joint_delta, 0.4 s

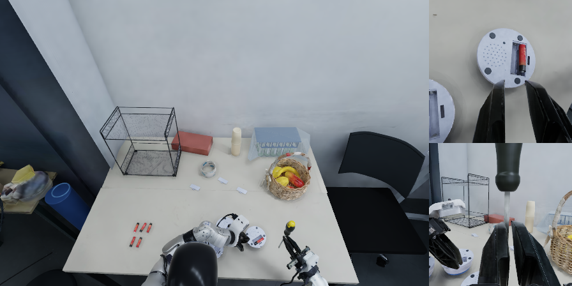R joints 19 -47 -24 4 76 -24 66, 220 -288 193, 79 53 33, 55 -83 1, 4. L joints -73 6 -42 9 -96 61 45, 259 -161 93, 28 -66 -70, -77 -59 25, 17. Camera -83 -61 1000, 69 4 -72, 3 -100 -3

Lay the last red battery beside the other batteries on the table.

R500500500500500500500496 L384387433758607476296499
